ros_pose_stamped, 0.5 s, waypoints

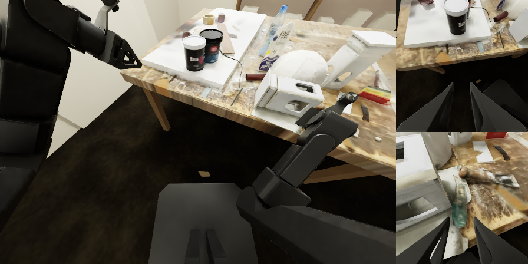R 466 -418 36, 53 -53 -66, -71 -70 -1, 45. L 569 216 210, 53 -38 -76, -58 -81 0, 32. Base. Camera 216 26 392, 51 0 -86, -1 -100 0
right_pose: {position: {x: 0.4659, y: -0.4181, z: 0.0362}, orientation: {x: 0.840, y: -0.354, z: 0.381, w: 0.157}}
right_gripper: {position: 0.0452}
left_pose: {position: {x: 0.5691, y: 0.2163, z: 0.2102}, orientation: {x: 0.892, y: -0.286, z: 0.332, w: 0.109}}
left_gripper: {position: 0.0318}
base: {forward: 0.0000, left: 0.0000, turn_left: 0.000}

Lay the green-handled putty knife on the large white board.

right_pose: {position: {x: 0.4743, y: -0.4254, z: 0.0259}, orientation: {x: 0.840, y: -0.354, z: 0.380, w: 0.156}}
right_gripper: {position: 0.0465}
left_gripper: {position: 0.0325}
base: {forward: -0.0001, left: 0.0000, turn_left: 0.000}
